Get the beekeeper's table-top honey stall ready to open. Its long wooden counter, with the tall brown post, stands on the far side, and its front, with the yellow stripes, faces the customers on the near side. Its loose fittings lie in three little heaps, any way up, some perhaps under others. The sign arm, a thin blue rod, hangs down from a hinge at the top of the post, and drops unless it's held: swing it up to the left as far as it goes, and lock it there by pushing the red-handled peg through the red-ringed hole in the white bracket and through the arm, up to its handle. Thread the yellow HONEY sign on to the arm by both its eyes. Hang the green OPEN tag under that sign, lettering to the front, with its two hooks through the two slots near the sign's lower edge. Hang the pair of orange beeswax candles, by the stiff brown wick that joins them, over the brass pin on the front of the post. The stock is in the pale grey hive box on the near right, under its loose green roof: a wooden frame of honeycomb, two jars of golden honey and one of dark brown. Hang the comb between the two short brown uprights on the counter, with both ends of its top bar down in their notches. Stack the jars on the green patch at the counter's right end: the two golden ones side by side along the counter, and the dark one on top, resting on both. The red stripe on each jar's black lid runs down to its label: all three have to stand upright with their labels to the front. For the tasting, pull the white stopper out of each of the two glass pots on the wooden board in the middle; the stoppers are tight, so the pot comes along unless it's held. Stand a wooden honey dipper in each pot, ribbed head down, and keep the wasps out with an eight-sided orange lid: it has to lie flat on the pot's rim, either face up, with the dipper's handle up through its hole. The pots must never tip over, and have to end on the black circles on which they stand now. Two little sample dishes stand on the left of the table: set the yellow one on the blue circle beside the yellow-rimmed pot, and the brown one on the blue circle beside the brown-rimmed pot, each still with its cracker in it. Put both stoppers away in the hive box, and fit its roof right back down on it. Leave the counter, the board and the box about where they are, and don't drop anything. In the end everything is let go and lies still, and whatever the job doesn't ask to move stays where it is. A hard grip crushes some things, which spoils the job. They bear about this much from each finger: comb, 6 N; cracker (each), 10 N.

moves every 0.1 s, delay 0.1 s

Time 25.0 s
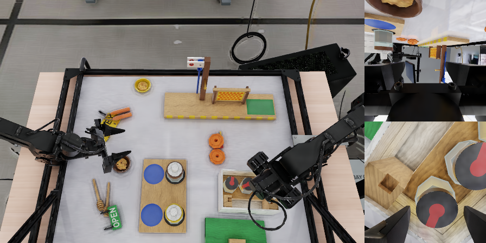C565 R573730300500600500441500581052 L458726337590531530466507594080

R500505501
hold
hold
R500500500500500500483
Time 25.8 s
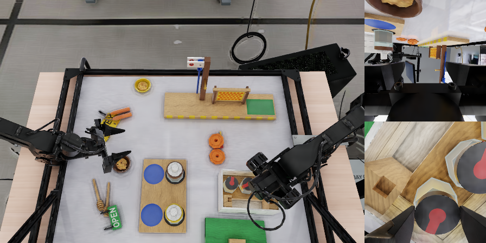C565 R573731300500600500441500581043 L458726337590531530466507594080

R500500500500500500493
R500494500
R500487500
R500471500
R500459500
R500453507498500504490
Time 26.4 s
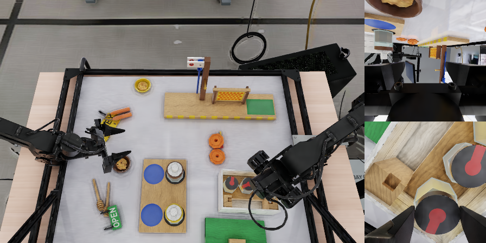C565 R573721300500600500441500581043 L458726337590531530466507594080

R500453515496500507490
R500460519495500508490
R501467520495500508490
R500482511497500505490
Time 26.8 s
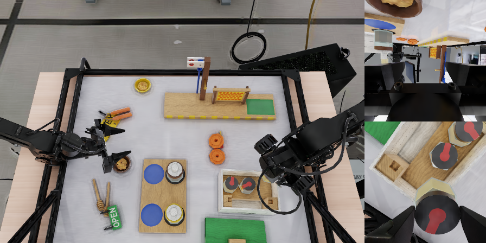C565 R573705307490599494441499581043 L458726337590531530466507594080

R500493503
hold
hold
hold
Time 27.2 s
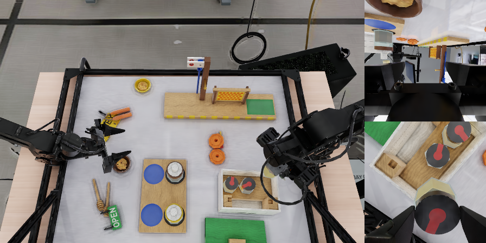C565 R573703308488599493441498580043 L458726337590531530466507594080

R499500502500502500490
R495502507500506499490
R489505514500513499490
R485508521499521499490
R482511528499527499490
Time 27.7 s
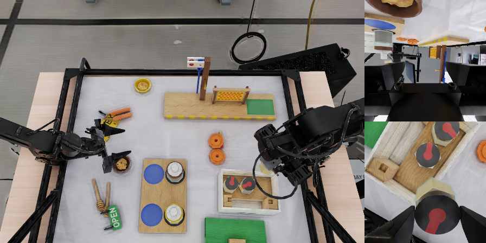C565 R569705313489599495455499589043 L458726337590531530466507594080

R481513536499531498490
R482515544499535497490
R486516550499538497490
R490517556499541497490
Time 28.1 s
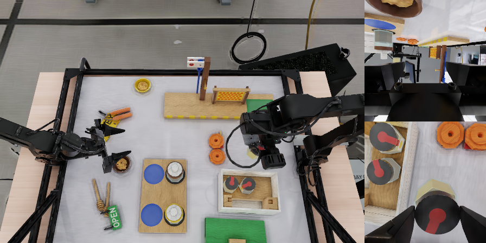C565 R562711330491600499502501600043 L458726337590531530466507594080

R496519559499542497490
R503520560499542497490
R510519559499541498490
R517519556498539498490
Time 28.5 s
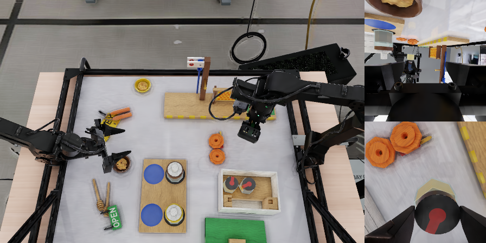C565 R563720357495600501562502578043 L458726337590531530466507594080

R521518552498537498490
R523517545499534498490
R524514538499529499490
R522512530499524499490
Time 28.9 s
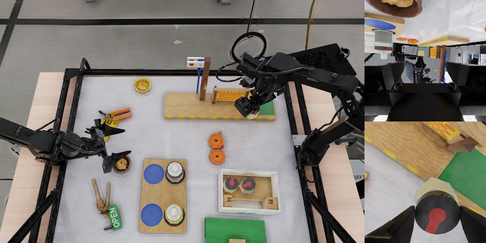C565 R572726373498600501589501546043 L458726337590531530466507594080

R517509521499517499490
R510505512500510499490
R504502504500504500490
hold
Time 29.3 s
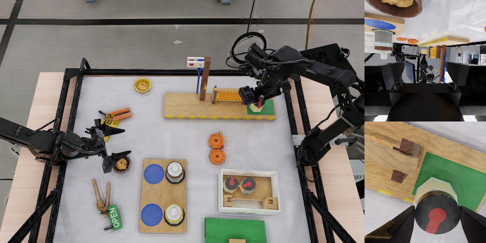C565 R576728379499600500595500532043 L458726337590531530466507594080

hold
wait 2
R499503505
R498506508
R498508509
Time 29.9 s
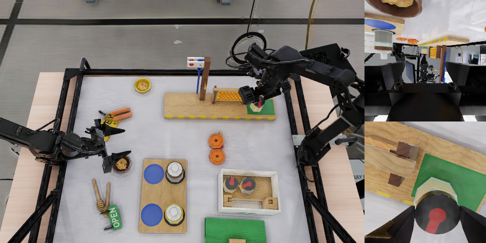C565 R576730380499600500595500531043 L458726337590531530466507594080

R497508508
R499508505
R499507502
R500506500
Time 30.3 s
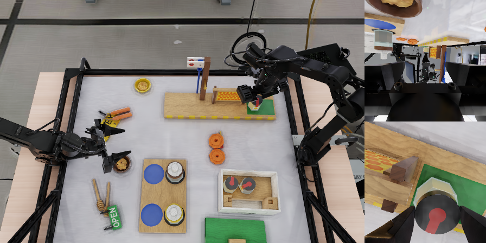C565 R575733382499600500595501531043 L458726337590531530466507594080

R500505500
R500502500
hold
R500500500500500500514
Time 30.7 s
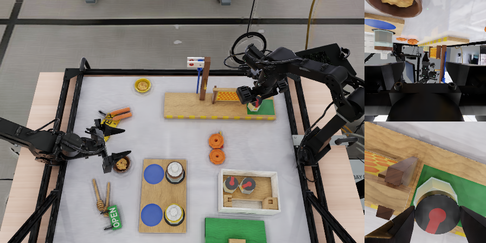C565 R575734382499600500595501531043 L458726337590531530466507594080

R500500500500500500510
R500500500500500500507
hold
hold
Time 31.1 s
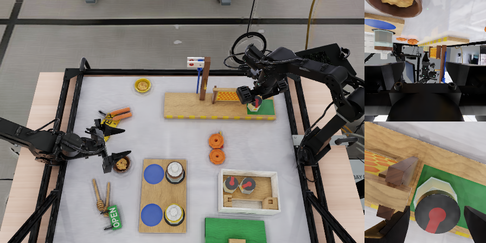C565 R575734382499600500595501531052 L458726337590531530466507594080

hold
R499483496
R497467491
R493459483
R492460476
R494475485
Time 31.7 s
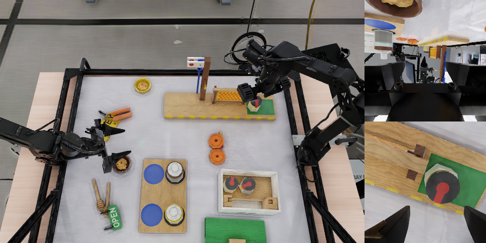C565 R573720376499600500595500532052 L458726337590531530466507594080

R498490495
hold
hold
hold
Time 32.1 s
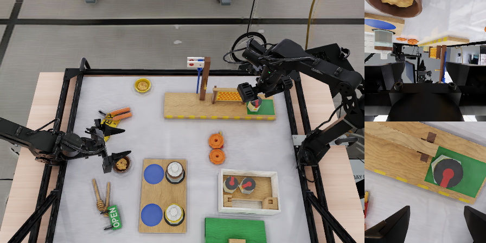C565 R573717375499600500595501531052 L458726337590531530466507594080

hold
R498500499
R492500494500497500500
R483500487500495500500
R475501480500492500500
R470501473500490501500
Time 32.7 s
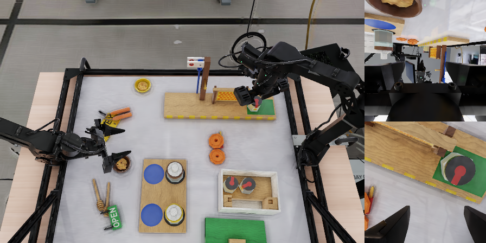C565 R565717368499600500592500540052 L458726337590531530466507594080

R466501465500488500500
R465501457500487500500
R466502451500486500500
R469502445500484500500
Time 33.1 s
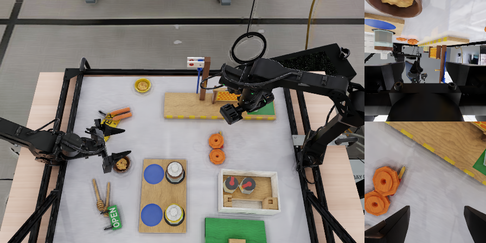C565 R553718353500600500584500554052 L458726337590531530466507594080

R472502439500484500500
R478502436500485501500
R485503436500485500500
R491503438500486500500
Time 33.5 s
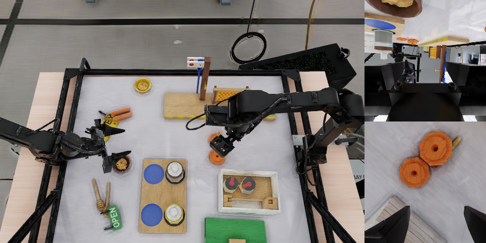C565 R544719328500600500570500572052 L458726337590531530466507594080

R496503442500487500500
R500503448500489500500
R503502458500491500500
R504502469500494500500
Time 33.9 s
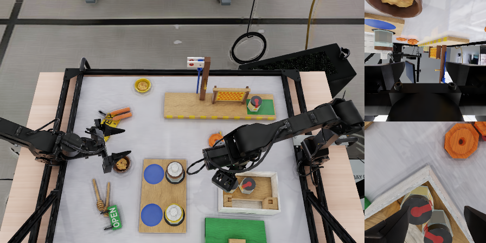C565 R544720305500600500556500583052 L458726337590531530466507594080

R503501482500496501500
R500500492
hold
hold
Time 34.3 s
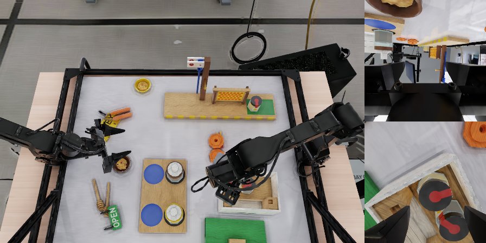C565 R545721302500600500554500584052 L458726337590531530466507594080

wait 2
R500505500500501500500
R499510501
R500513501500502500500
R500513500
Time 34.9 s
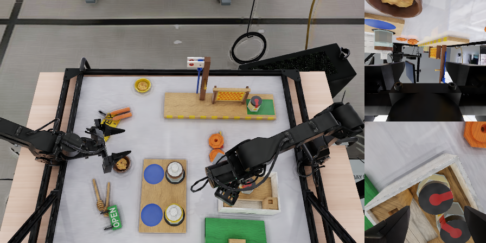C565 R545724302499600500555500583052 L458726337590531530466507594080

R500513500
R500513500
R500513500
R500513500
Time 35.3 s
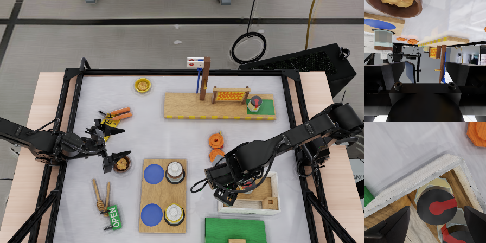C565 R545729302499600500556500583052 L458726337590531530466507594080

R500508500
R500504500
hold
hold
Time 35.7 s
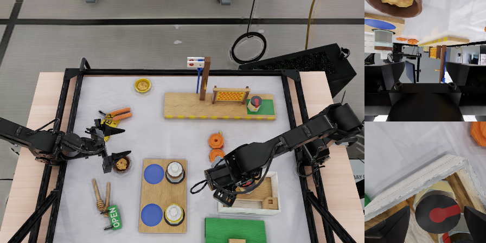C565 R545731302499600500556500583052 L458726337590531530466507594080

R500501500500500500483
R500501500500500500483
R500500500500500500489
R500500500500500500493
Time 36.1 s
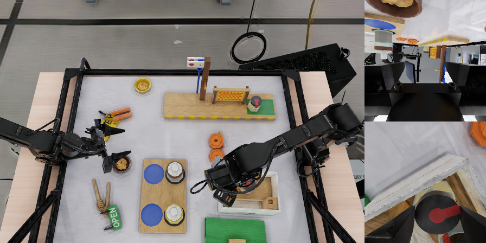C565 R545731302499600500556500583043 L458726337590531530466507594080

R500500500500500500493
R500500500500500500493
R500494500
R501487500
R500471500
R500459500
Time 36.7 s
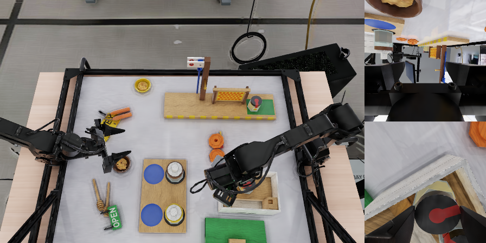C565 R544724302499600500556500583043 L458726337590531530466507594080

R500453500
R501454501
R500472500
R500490500
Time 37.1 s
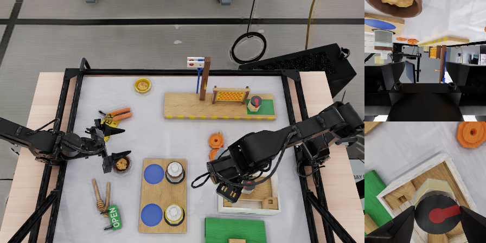C565 R545709302499600500556500583043 L458726337590531530466507594080

hold
hold
hold
R499500503500502500490
R498500511500508500490
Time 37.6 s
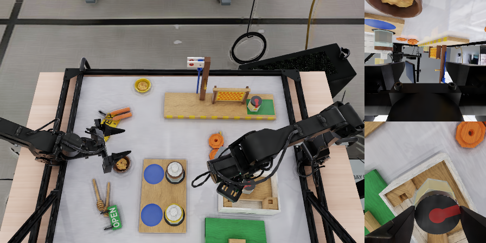C565 R545710302499600500556500583043 L458726337590531530466507594080

R498501522500516500490
R498502534500525500490
R499502544499532500490
R502502552499538500490
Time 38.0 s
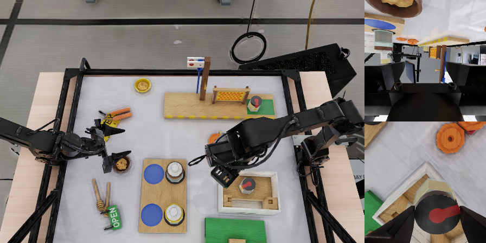C565 R544711318500600501583500555043 L458726337590531530466507594080

R508503557499543500490
R513504561500547500490
R520505563500551500490
R527506563499554501490
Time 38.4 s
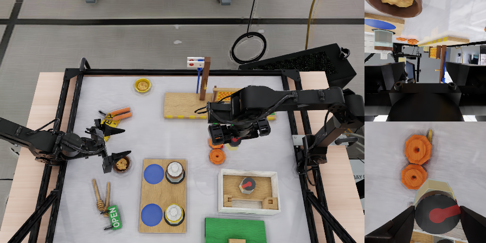C565 R549712340501600500600499501043 L458726337590531530466507594080

R533506560499556501490
R539506556499556501490
R544507550500556500490
R547508544500555500490
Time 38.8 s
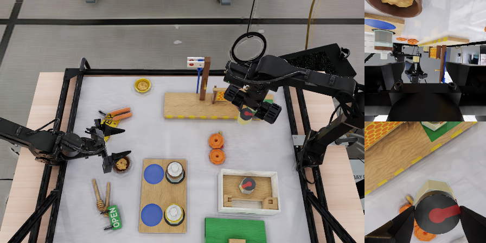C565 R565714363500600500571500429043 L458726337590531530466507594080

R547508536500552501490
R547507529500549501490
R544507522499546501490
R540506516500541501490
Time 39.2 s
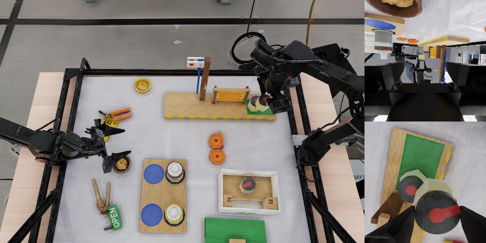C565 R584717375500600500508500400043 L458726337590531530466507594080

R535506511500535500490
R528505507500528500490
R521503504500521501490
R512501502500512501490
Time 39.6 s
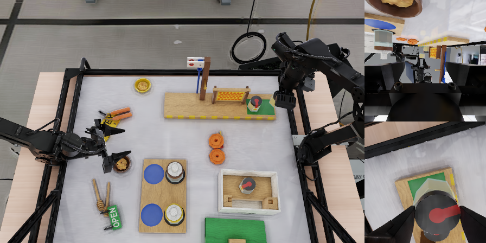C565 R596719378500600500466500406043 L458726337590531530466507594080

R504500501500505500490
hold
hold
hold
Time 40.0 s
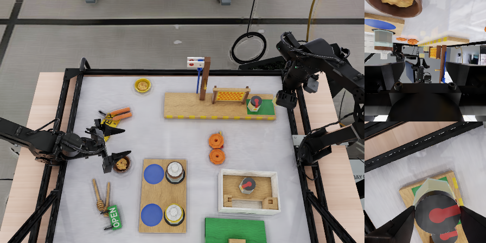C565 R596719378500600500463500407043 L458726337590531530466507594080

hold
R497504501
R493508503
R491510503
R492509503
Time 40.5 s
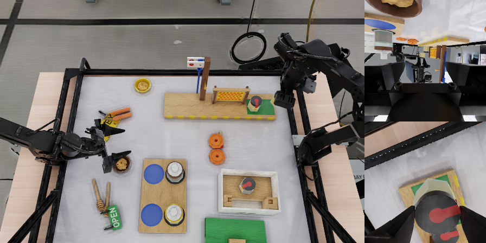C565 R594722379500600500464500407043 L458726337590531530466507594080

R492509502
R491510503
R492510503
R493510503499499500490
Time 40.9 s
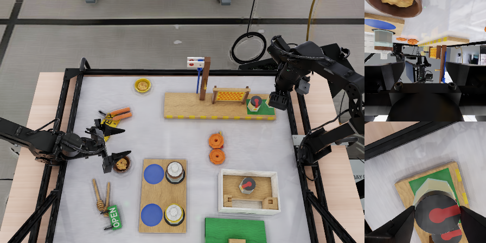C565 R591726380500600500464500407043 L458726337590531530466507594080

R496511501
R498512501
R500507500
R500507500
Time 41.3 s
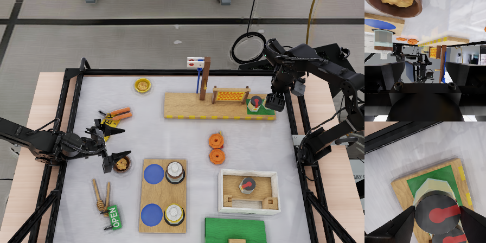C565 R590729381500600500464500407043 L458726337590531530466507594080

R500508500
R500509499
R500507500
R500505500
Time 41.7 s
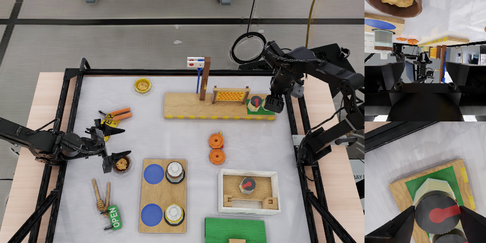C565 R590732381500600499464500407043 L458726337590531530466507594080

R501505500
R501505500
R500503500
hold
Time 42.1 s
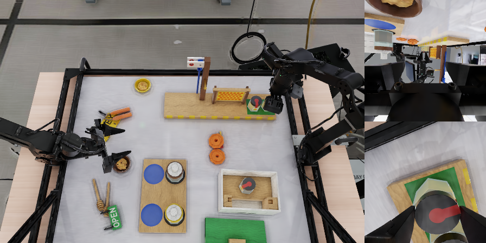C565 R590734381500600499464500407043 L458726337590531530466507594080

R500501499500501500514
R500501499500501500510
R500500500500500500507
hold
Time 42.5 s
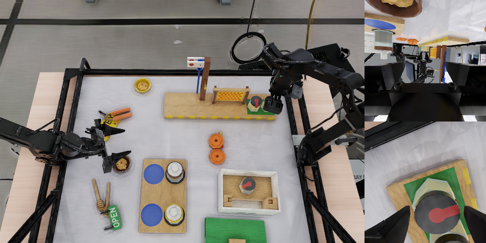C565 R590734381500600499464500407052 L458726337590531530466507594080

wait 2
R500490500
R501480499
R500484500
R500493500
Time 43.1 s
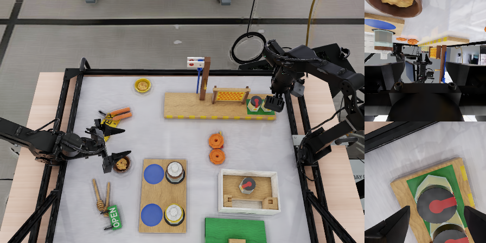C565 R590729380501600499464499407052 L458726337590531530466507594080

R499498501
hold
hold
hold
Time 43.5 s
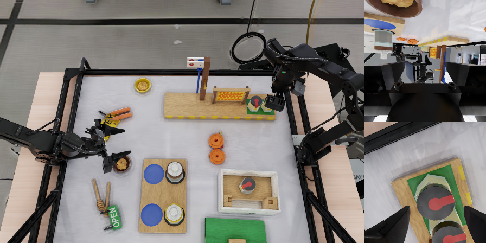C565 R590728381500600499464500407052 L458726337590531530466507594080

R498500499500499500500
R493499497500495500500
R485498492500489500500
R477498487500484500500
R471497481500479500500
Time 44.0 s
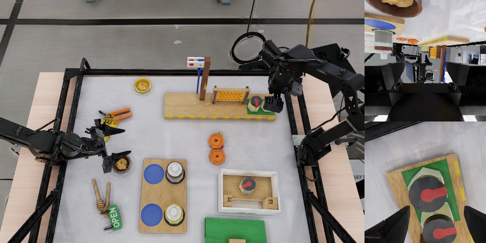C565 R583728377500600500480500402052 L458726337590531530466507594080

R467497476500475500500
R464496470500471500500
R464496463500468500500
R464495457500466500500
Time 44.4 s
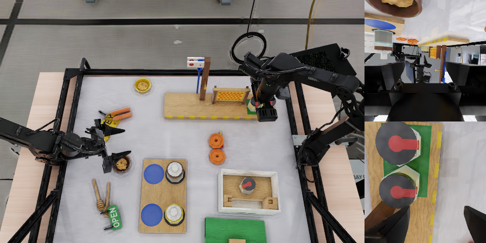C565 R570726366500600500515500401052 L458726337590531530466507594080

R467495451500464500500
R471495445500463500500
R476495442500462500500
R481495440500463500500
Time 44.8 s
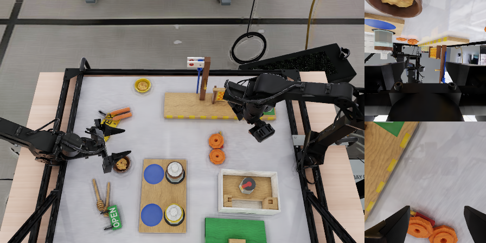C565 R557724342500600500568500426052 L458726337590531530466507594080

R488494440500464500500
R494495441500465500500
R499495443500466500500
R504496447500469500500
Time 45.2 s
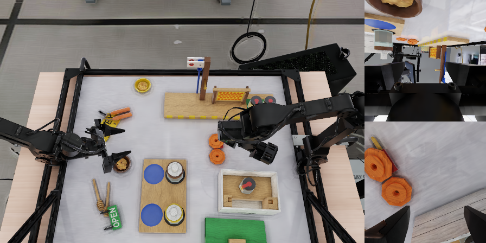C565 R555722319500600500594500466052 L458726337590531530466507594080

R508496454500473500500
R509497461500477500500
R509498468500481500500
R507499477500487501500
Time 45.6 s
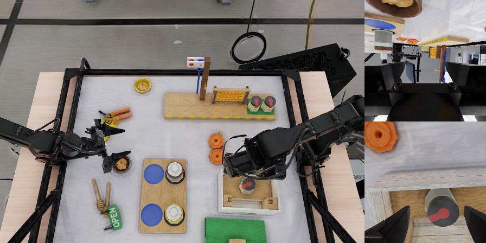C565 R558721305500600500600500494052 L458726337590531530466507594080

R504499487500492500500
R502500495500497500500
hold
hold
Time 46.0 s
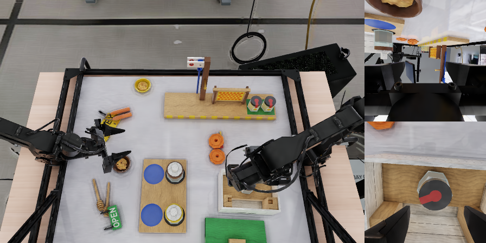C565 R560721301500600500600500501052 L458726337590531530466507594080

hold
hold
R500505501
R501510501501499500500
R500513501
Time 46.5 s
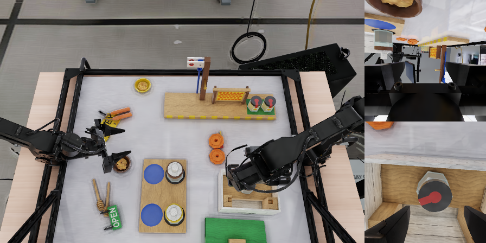C565 R560723302500600500600500501052 L458726337590531530466507594080

R500513501
R500513500
R500513500
R499513500
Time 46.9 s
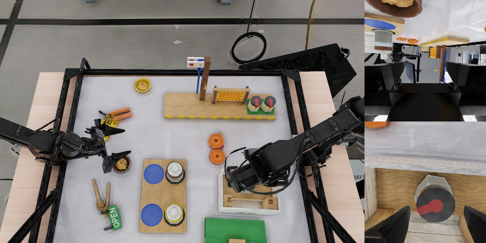C565 R560728302500600500600500502052 L458726337590531530466507594080

R499512500
R500508501
R500504500
hold
